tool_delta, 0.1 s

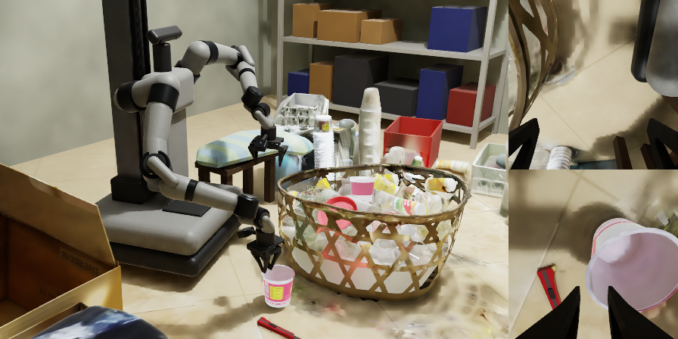R 38 861 1489, 4 100 4, 72 -6 69, 23. L 51 676 1934, -1 100 0, -95 0 33, 89. Camera 996, 0 34 94, 100 0 0

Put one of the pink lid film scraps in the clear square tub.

R499500500500499500501
